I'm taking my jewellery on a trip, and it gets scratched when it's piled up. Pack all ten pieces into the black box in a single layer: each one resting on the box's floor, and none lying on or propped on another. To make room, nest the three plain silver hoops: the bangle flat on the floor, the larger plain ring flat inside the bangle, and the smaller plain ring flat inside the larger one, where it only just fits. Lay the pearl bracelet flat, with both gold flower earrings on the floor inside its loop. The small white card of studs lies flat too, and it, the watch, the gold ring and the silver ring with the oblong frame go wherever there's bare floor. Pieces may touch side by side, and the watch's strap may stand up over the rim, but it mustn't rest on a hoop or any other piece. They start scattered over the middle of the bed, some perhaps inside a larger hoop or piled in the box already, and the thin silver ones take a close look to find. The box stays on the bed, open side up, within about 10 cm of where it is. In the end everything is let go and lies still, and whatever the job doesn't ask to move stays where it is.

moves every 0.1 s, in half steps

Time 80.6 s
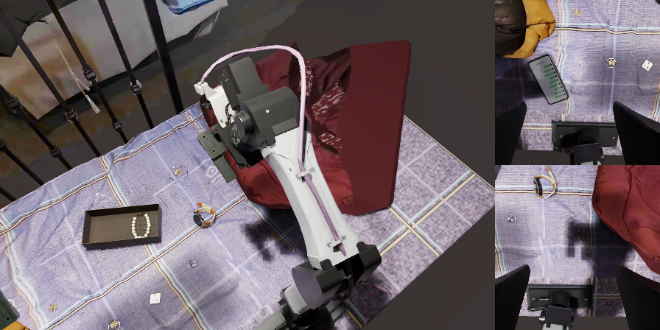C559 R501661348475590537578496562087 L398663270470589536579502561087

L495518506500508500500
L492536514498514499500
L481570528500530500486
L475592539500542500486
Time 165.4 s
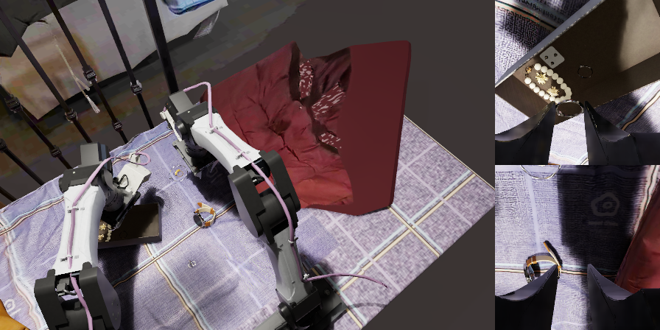C559 R473715374487597521579497561029 L416725341498598521584513447028

R499496502 L520508490496504499504
R498496503 L520508490496504499500
R498496503 L518508489494504498490
R496494505 L519506492496504499490
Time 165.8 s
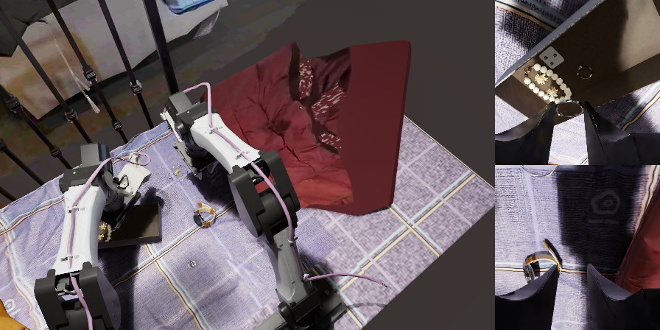C559 R473715374488597520579497561029 L416725341498598520584513447028

R496492505 L519504492496504499504
R498492506 L519504492496504499500
R498492506 L516514495495504496490
R496492505 L513524500496502492490
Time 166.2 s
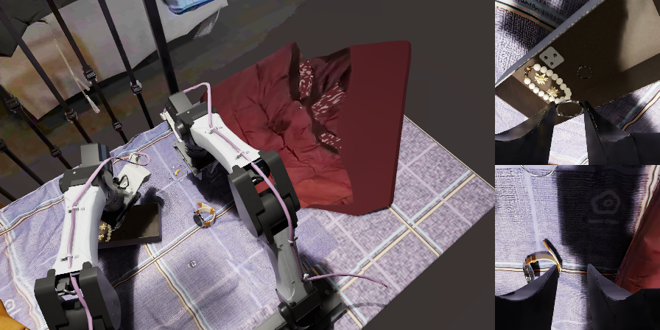C559 R473715374488597520579497561029 L416725341498598520584513447028

R496492505 L512536497492504491504
R496492505 L516542495492504491500
R498492506 L520538497493504492490
R498492506 L520532497494504491490
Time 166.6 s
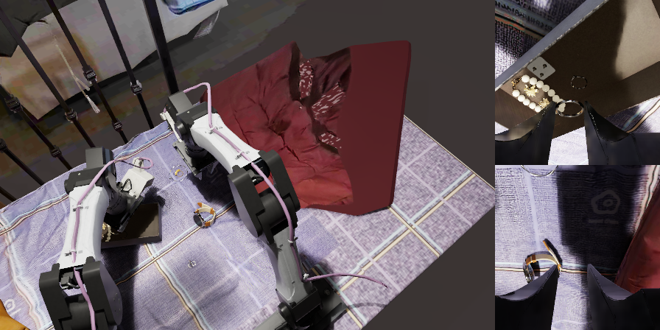C559 R473715374488597520579497561029 L417731340500599516584509446028

R496492505 L517538498493504492504
R496494505 L517544498493504492500
R496494505 L514538501495504494490
R496494505 L513528502496504495490
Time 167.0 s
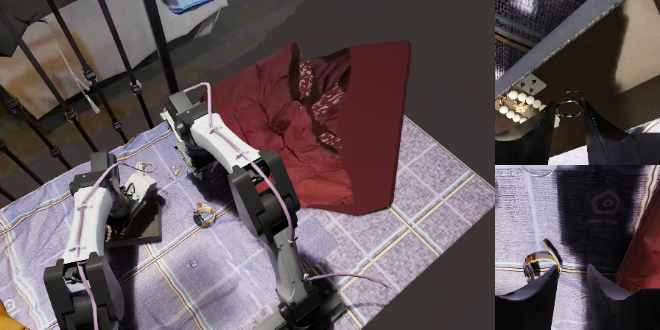C559 R473715374488597520579497561029 L417738340502599512584505445028

R496494505 L512522501498502496504
R498494506 L512518501
R496494505 L513514500498502496490
R496494505 L514518491494502495490
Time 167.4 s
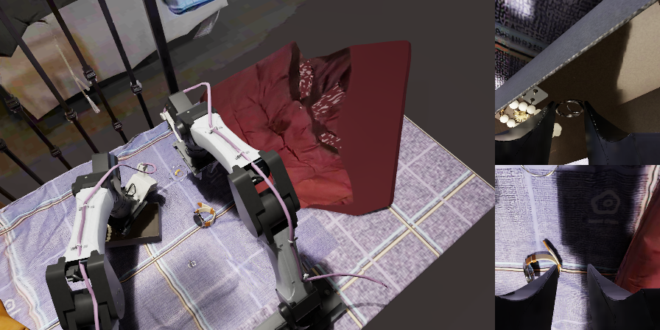C559 R473715374488597520579497561029 L417740341502599514584506445028

R496494505 L514512491494502495504
R498494506 L513504492496502495500
R498494506 L513506492496502495490
R498496503 L514506491496502495490
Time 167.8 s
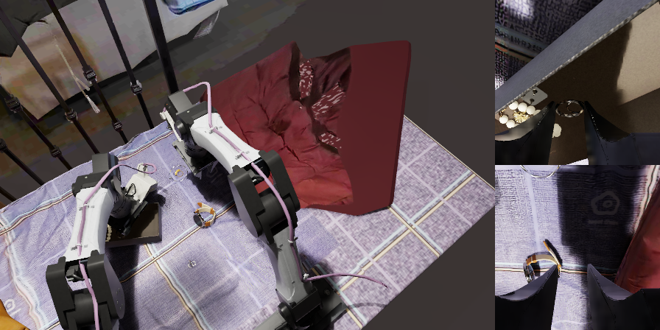C559 R473715374487597521579497561029 L417740341502599513584505445028

R498496503 L514506491496502495504
R498496503 L514506491496502495500
R498496503 L514506491496502495490
R498496503 L514506491496502495490
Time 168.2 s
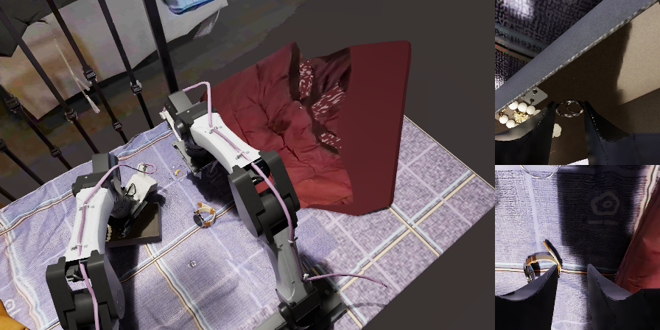C559 R473715374487597521579497561029 L417740341502599513584505445028

R499498502 L514506491496502495504
R499498502 L514506491496502495500
L512506491496502495490
L512506491496500495490
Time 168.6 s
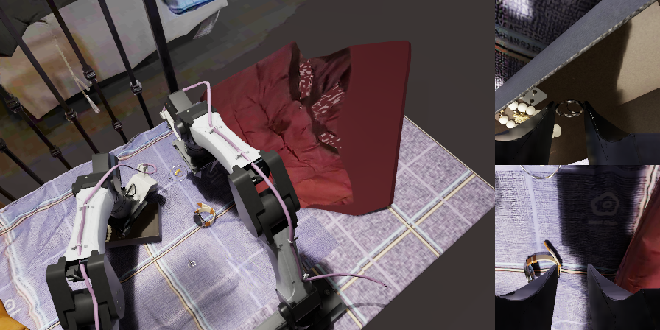C559 R473715374487597521579497561029 L417740341503599513583505445028

L509506492495500496504
L509504492
L506504495
L506504495498500496490
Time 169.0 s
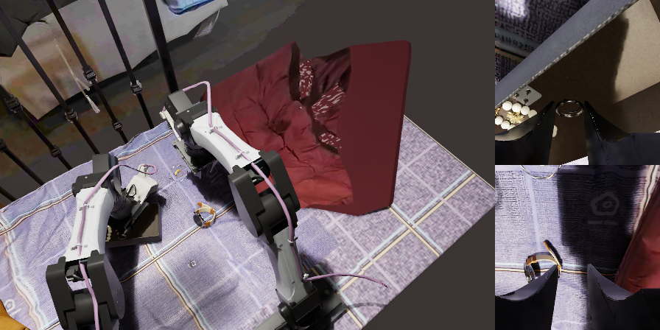C559 R473715374487597521579497561029 L418740340505599512583503444028

L501504498
L498504499499498502504
L496500502
L494500501
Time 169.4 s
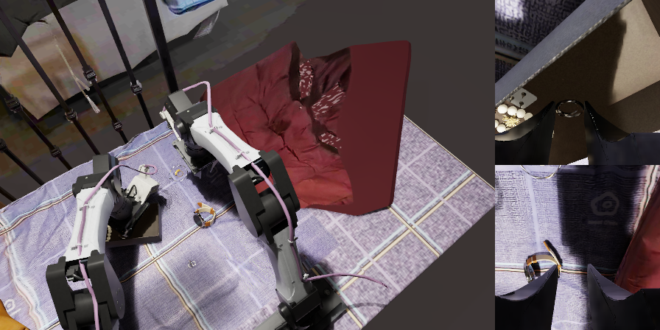C559 R473715374487597521579497561029 L419740340506599512583501444028

L494500501499498504490
L494500501
L494500501499498504504
L494500501
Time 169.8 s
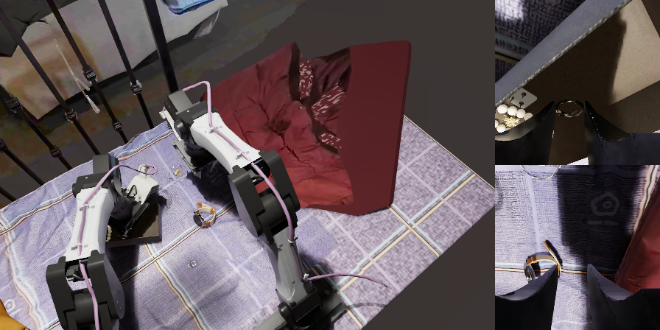C559 R473715374487597521579497561029 L419740340506599512583501444028

L494500501
L494500501499498504490
L489496504502498507490
L487492508503498510504
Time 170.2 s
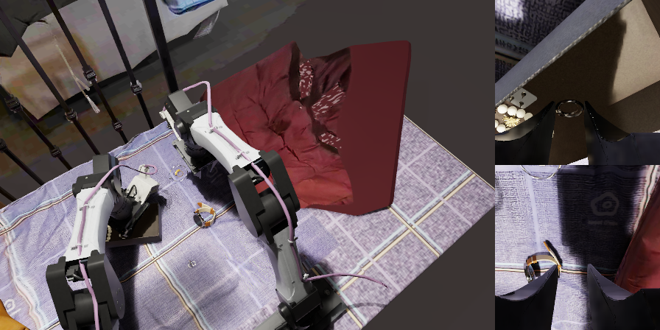C559 R473714374487597521579497561029 L419740340506599512583501444028

L488492506503498510500
L488492506504498508500
L489496504502498507490
L490500503501498506490
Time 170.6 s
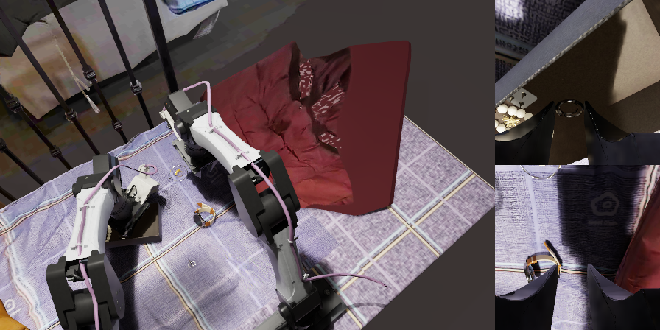C559 R473714374487597521579497561029 L419741340506599512583501444028

L490500503501498506504
L490500503501498506500
L490500503501498506500
L490500503501498506490
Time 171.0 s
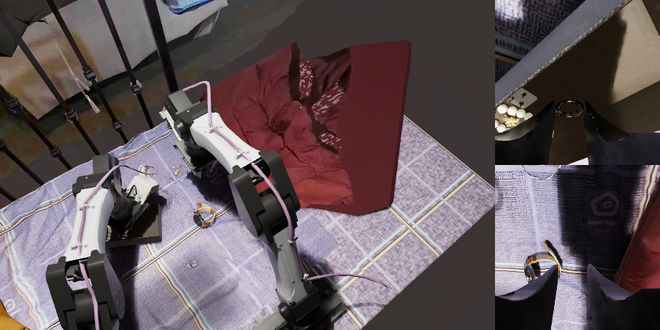C559 R473714374487597521579497561029 L419741340506599512583501444028

L490500503501498506490
L490500503501498506504
L492500504
L493500502
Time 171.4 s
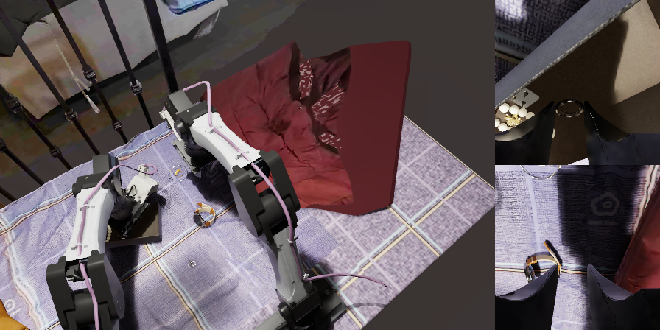C559 R473714374487597521579497561029 L418740340504599512584503445028

L496500502500500503490
L500500500499500502504
hold
hold
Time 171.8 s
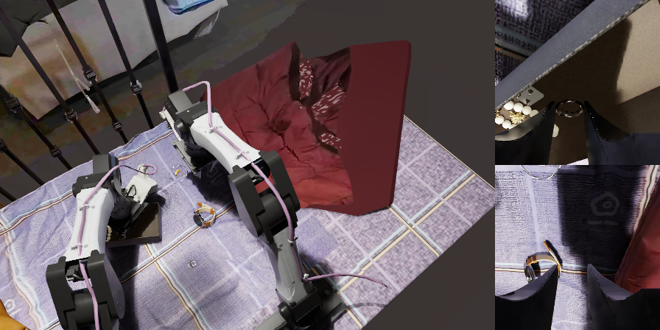C559 R473714374487597521579497561029 L417740340503599512584504445028

L503500500501502498490
hold
L503500500500500497504
L504500498
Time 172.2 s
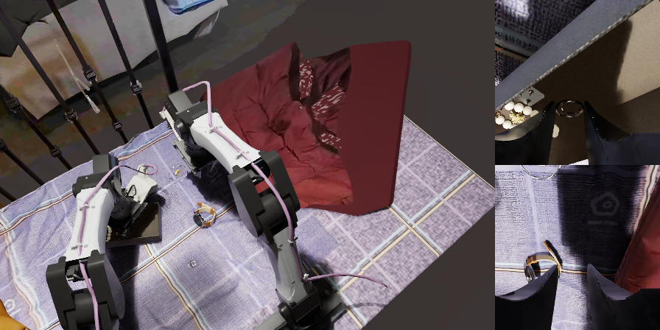C559 R473714374487597521579497561029 L417741340502599512584505445028

L504500501
L507500498
L508502496498502496500
L508510493496502495500
L509518492494502495500
L509510494496502495500
L507500498498502496500
L507502498
L507502498
L507502498
L507502498
L507502498
L507502500
L507502500501502496490
L506502502501500496504
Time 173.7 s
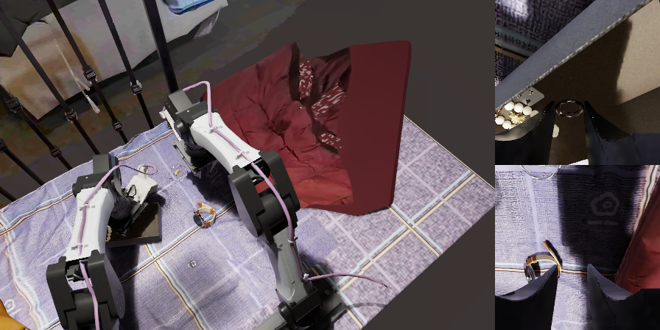C559 R473714374487597521579497561029 L417741340503599512583504445028

L507502498
L507502498
L506502499
L507502498
L506502499
L506500499500500497514
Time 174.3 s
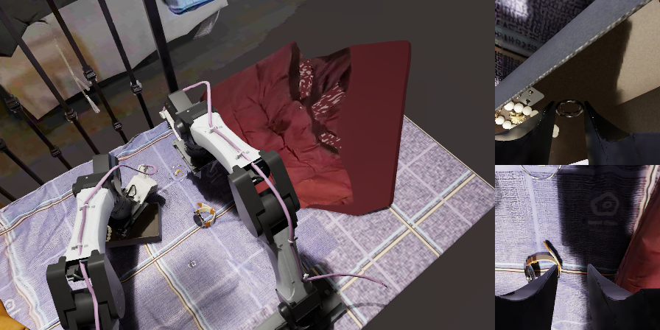C559 R473714374487597521579497561029 L417741340503599512583504445030

L506500499500500497505
L504498501
L504496501
L500456517512500501500
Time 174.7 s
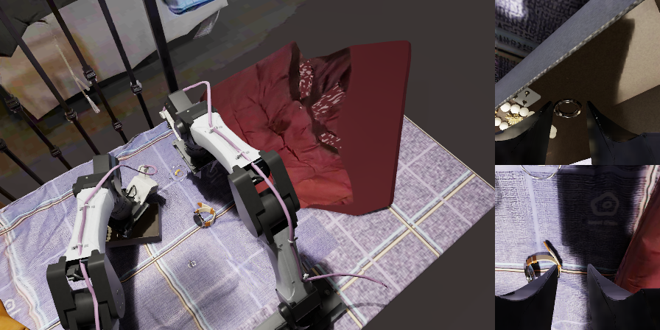C559 R473714374487597521579497561029 L418741340504599511583503445033

L496414532525500504500
L496378532529500504500
L497342530535500507500
R483504510503490502500 L498316526537500508500
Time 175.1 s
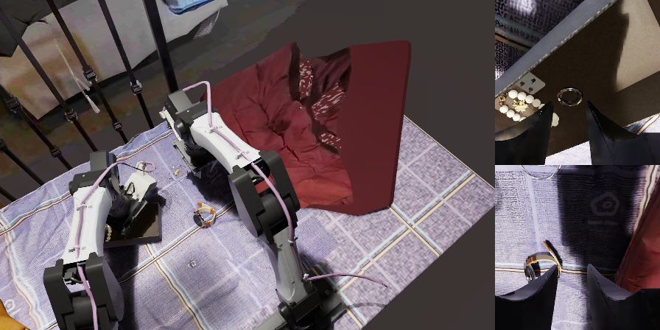C559 R473714375487597521579497561029 L418734340503599515583506445033

R466506519506478505500 L500310520537500508500
R429516537512458507500 L503334490531484506500
R405526546514442508500 L509360459526466502500
R399544547514430508500 L514396408520440497500
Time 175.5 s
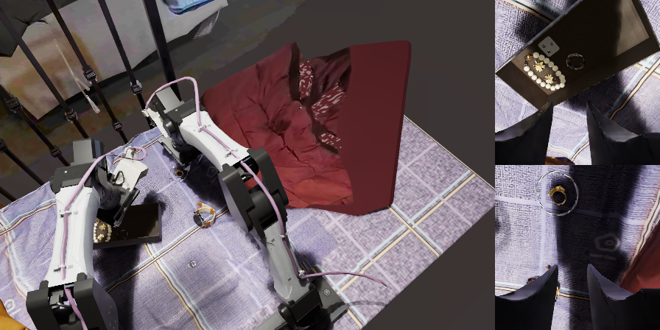C559 R461716382479594527567494574029 L419714337500597525587512453033

R404556540514422508500 L514426378515418494500
R438556526508442506500 L514448355510402490500
R464552511505462504500 L514460352511392488500
R484538501500480503500 L509468352513386490500
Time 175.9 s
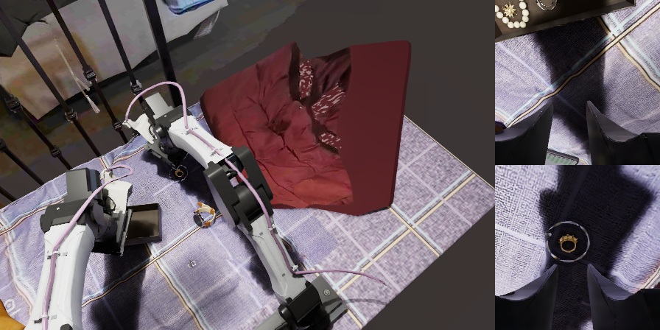C559 R451724388470592526546490588029 L425710314496597524600506493033

R494530495499488502500 L503472350513386490500
R500530487494492501500 L502496364509386492504
R503532482491494498500 L500518380506388492500
R504530481491494498500 L499532422505418496500
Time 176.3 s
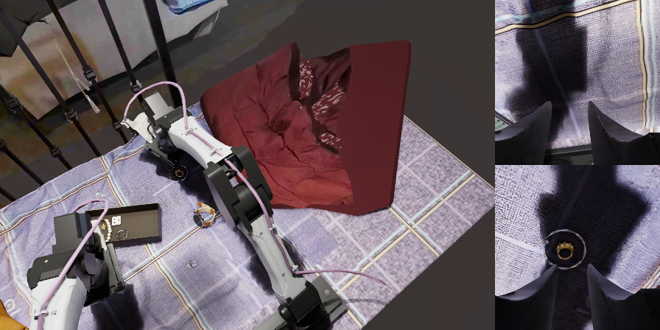C559 R450725389468591528545489589029 L429713292490598519590501544036

R503528482491494498500 L493534452506448502500
R504528481491494498500 L490520483511472506500
R503528482492494497500 L487510488510482507500
R506528482492494497500 L486496492508488509500
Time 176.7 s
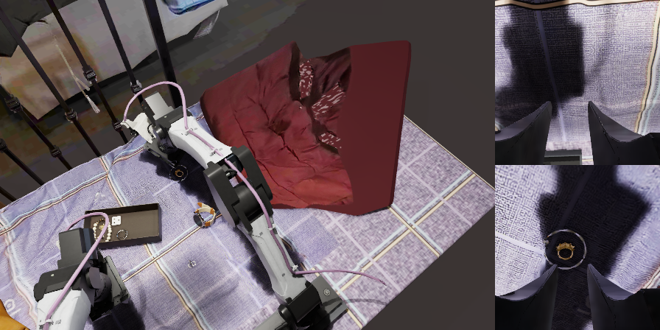C559 R450725389468591527544489589029 L430719288489598517583499555036

R505528484492494497500 L486488492508490509500
R506528482491496498500 L485486494508492509500
R506528482491496498500 L485486494508492509500
R506528482491496498500 L485486494508492509500
R505528484491496498500 L485486494508492509500
R505528484491496498500 L485486494508494509500
R505528484491496498500 L485484494508494509500
R505528484491496498500 L485484494508494509500
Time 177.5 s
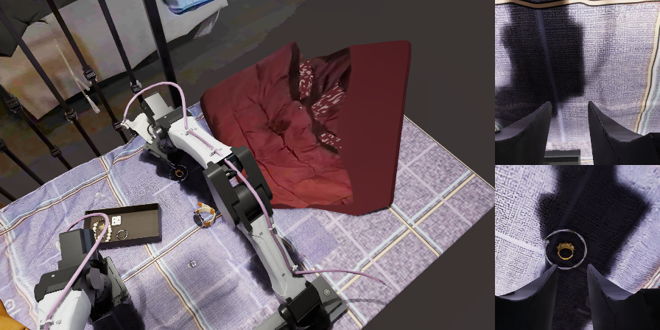C559 R450725389468591527544489589029 L430719288489598517583500556036

R505528484492496497500 L485484494508494509500
R505524486492496497500 L485484494508494509500
R504516491 L485484494508494509500
R503508492 L488486496507494508500
